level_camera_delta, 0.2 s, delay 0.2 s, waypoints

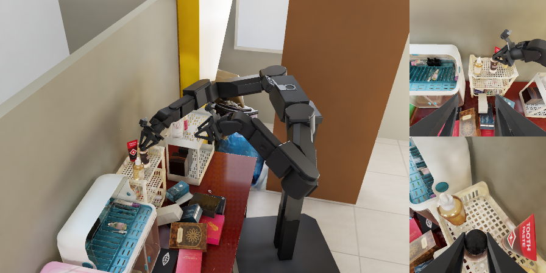R -284 1013 1396, -57 60 -56, -70 -1 71, 26. L -23 824 1237, -88 42 22, 24 0 97, 46. Camera 1459, 0 56 83, 100 0 0

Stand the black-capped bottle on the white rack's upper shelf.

R521471521497498503489 L500500501500501500501
